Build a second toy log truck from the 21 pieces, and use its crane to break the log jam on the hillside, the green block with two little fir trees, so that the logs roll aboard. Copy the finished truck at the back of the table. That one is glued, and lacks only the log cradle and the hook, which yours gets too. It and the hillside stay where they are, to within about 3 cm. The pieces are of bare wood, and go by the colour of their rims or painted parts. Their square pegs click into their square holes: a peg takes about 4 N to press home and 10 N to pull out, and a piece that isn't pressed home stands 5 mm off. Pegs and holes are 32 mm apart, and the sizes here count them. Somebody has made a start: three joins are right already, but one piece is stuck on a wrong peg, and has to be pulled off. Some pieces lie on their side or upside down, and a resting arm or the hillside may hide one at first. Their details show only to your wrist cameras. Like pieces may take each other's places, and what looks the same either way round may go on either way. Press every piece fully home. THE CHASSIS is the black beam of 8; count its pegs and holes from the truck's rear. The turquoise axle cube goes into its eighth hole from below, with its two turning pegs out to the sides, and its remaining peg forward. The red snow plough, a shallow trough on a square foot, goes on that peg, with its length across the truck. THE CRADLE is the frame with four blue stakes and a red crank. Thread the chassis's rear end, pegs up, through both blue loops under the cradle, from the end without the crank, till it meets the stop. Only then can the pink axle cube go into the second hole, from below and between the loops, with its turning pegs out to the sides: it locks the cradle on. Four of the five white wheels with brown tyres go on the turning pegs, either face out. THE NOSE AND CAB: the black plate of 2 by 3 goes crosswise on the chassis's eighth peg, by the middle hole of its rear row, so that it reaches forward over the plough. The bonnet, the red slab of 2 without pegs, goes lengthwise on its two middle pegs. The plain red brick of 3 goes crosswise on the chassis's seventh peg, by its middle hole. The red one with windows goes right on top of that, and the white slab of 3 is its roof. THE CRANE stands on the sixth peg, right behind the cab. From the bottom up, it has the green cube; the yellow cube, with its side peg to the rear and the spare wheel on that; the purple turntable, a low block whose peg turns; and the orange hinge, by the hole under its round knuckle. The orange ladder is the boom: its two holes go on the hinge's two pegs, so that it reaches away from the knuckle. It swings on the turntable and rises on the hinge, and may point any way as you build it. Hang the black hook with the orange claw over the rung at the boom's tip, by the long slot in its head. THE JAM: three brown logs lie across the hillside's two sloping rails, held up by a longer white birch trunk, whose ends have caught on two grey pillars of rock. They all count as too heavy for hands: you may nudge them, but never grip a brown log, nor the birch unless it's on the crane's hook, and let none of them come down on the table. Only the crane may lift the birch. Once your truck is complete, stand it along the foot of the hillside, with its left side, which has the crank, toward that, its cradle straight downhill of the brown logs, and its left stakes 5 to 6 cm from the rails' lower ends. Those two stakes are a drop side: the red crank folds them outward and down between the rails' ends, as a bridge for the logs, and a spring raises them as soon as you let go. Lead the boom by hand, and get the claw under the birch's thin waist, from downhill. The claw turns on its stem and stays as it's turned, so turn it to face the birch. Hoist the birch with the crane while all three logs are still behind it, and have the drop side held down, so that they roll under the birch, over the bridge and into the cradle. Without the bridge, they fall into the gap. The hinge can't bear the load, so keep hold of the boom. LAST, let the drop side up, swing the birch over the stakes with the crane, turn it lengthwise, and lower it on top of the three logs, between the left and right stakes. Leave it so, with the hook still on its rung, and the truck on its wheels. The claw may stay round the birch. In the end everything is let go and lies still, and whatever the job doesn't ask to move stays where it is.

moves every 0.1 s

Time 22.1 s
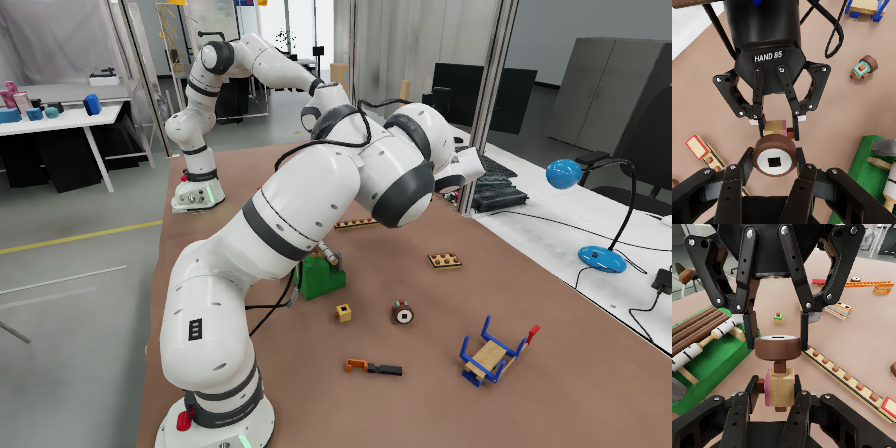C533 R532641484431563536546500589043e514555368 L528632487538591482447505416051e411539565

L501502500
hold
hold
hold
hold
hold
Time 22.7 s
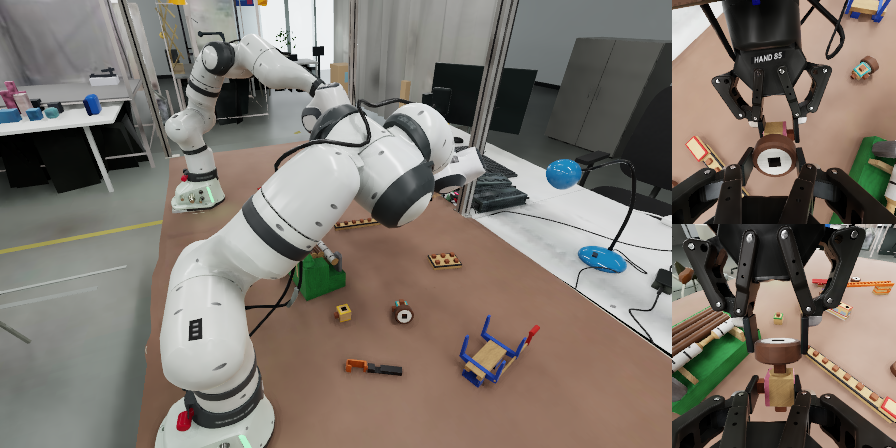C533 R532641484431563536546500589043e514555368 L529632487538591482447505416051e412540565

hold
hold
hold
L500500501
hold
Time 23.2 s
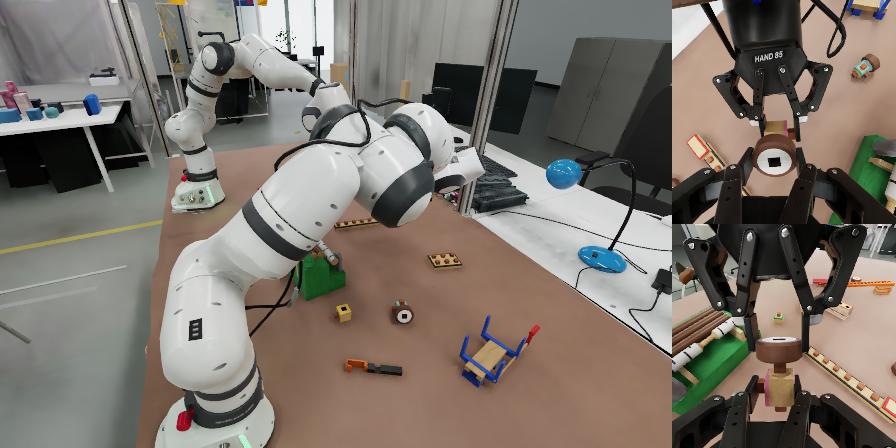C533 R532641484431563536546500589043e514555368 L528632487537591483447506416051e412540565

hold
hold
hold
hold
L500501499
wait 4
L501501500
L501502500
L501502499
L502503499
L502503499
L502503499
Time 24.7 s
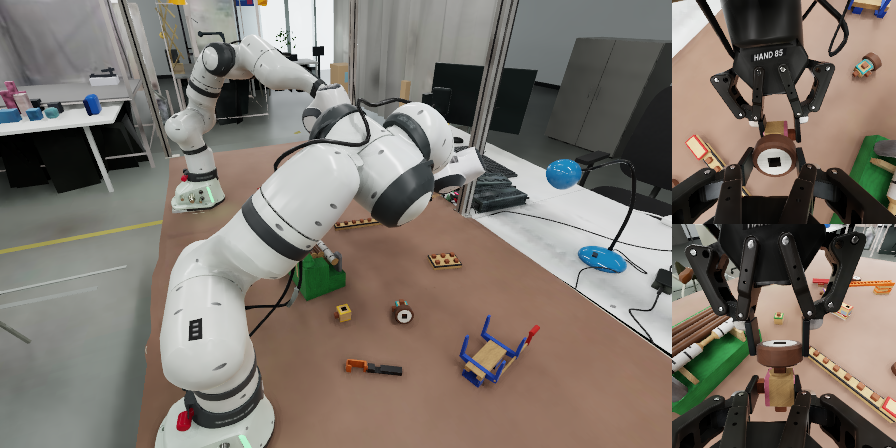C533 R532641484431563536546500589043e514554368 L529633487537591483447506416051e412540564

L503503498
L503502498
L503503498
L503504498
L502503499
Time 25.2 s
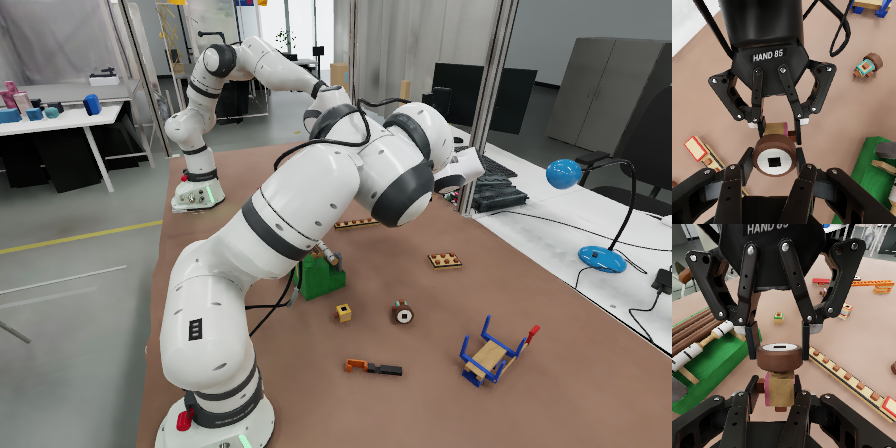C533 R532641484432563536547500589043e514554368 L530634486537591483447506416051e413541564

L502502499
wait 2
R498498501 L502503499
R497497502 L502506499500500501490
R497497502 L502506499
R496496502 L503509499
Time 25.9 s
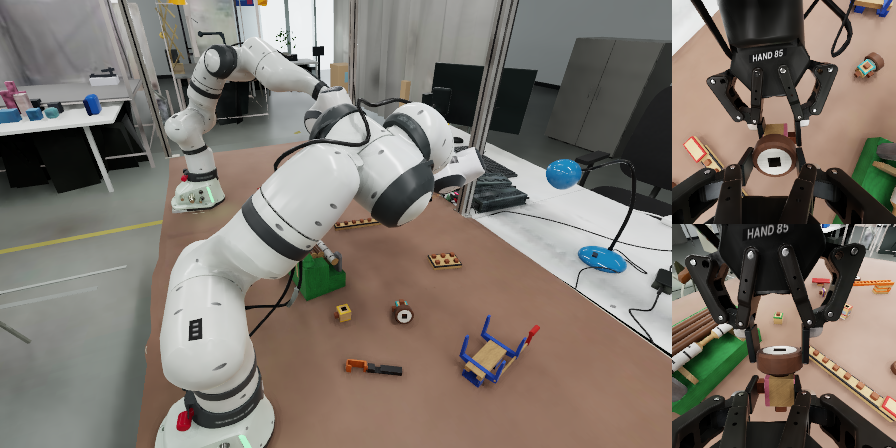C533 R532641484432564536547500588043e514554368 L530635486537591483447506415051e414542564

R495494503501499500490 L503511498
R494494503 L503511498
R493492503 L503512498501500501490
R492491504 L503513498
R492491504 L503512498
